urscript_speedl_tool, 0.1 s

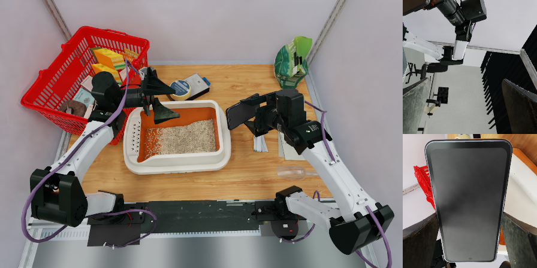R 165 677 465, -35 58 73, 19 81 -55, 78. L -67 563 414, 100 -5 8, -6 -98 17, 88. Camera 934, 2 87 49, 100 -2 0

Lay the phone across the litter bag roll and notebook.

speedl(in_tool([0.101, 0.092, 0.044, -0.38, 0.27, 0.06]), a=5) # right
rq_move(148) # right
speedl(in_tool([0.000, 0.000, 0.000, 0.00, 0.00, 0.00]), a=5) # left
rq_move(0) # left
